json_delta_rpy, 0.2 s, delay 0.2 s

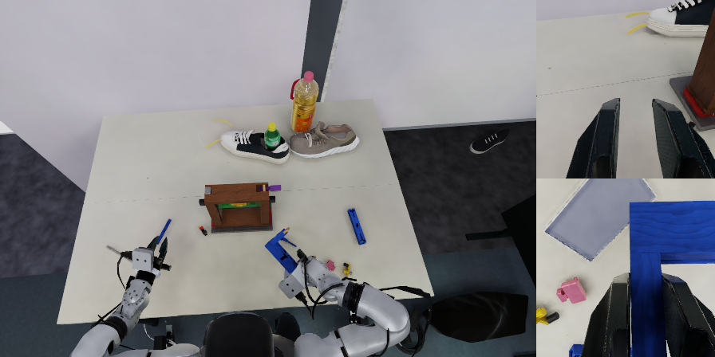R 236 -156 103, 29 7 -95, 72 64 26, 16. L 320 252 151, 96 -20 -20, -21 -98 -3, 21. Camera 36 -40 1035, 47 -3 -88, -5 -100 1

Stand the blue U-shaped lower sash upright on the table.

{"right": {"position": {"x": 8.5, "y": 11.2, "z": -0.2}, "rotation": {"roll": -3.7, "pitch": -4.0, "yaw": 6.3}, "grip": 0.00}}
